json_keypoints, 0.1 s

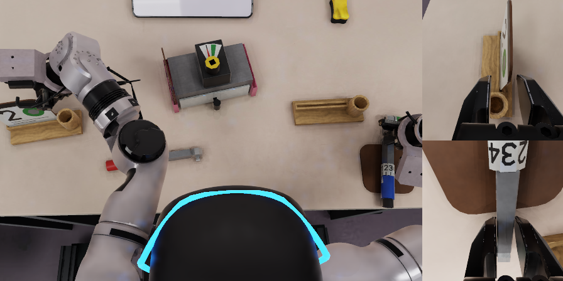R 251 -362 21, 14 -2 -99, 20 98 1, 14. L 330 324 113, -11 69 -71, 99 14 -2, 24. Camera 62 15 671, 30 -1 -95, -4 -100 0
{"right": {"points": [234.1, -360.0, 139.8, 247.1, -379.1, 20.8, 254.1, -345.8, 21.1]}, "left": {"points": [343.9, 240.4, 198.1, 352.1, 326.7, 112.2, 308.4, 320.7, 113.3]}}

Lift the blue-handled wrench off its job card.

{"right": {"points": [234.0, -360.2, 164.1, 248.9, -372.6, 45.3, 252.9, -353.0, 45.4]}, "left": {"points": [343.9, 240.3, 198.1, 352.9, 326.6, 112.2, 307.8, 320.4, 113.3]}}
